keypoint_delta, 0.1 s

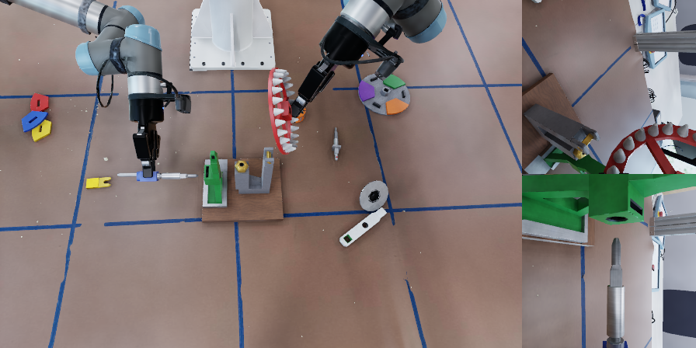R -228 704 336, 4 50 -86, 2 -86 -50, 23. L 90 521 387, -54 64 -54, -29 -75 -59, 17. Camera 804, 4 90 43, 100 -4 0

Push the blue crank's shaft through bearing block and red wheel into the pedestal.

R500500500500481489499519511 L477521495500511513487484494
